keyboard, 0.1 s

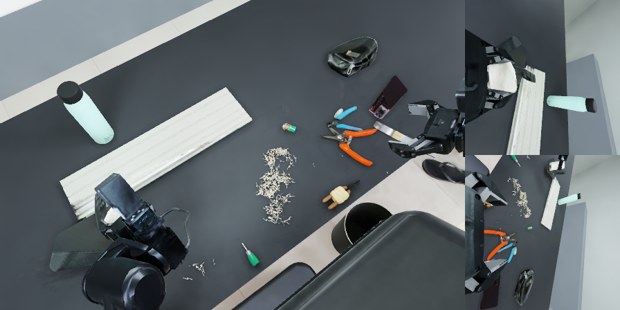R 369 621 356, -67 57 47, 57 0 82, 107. L -255 688 168, -64 66 39, 64 19 75, 63. Camera 821, 0 91 41, 100 0 0

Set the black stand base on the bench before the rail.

L> d14 f1 w3 e2 x21
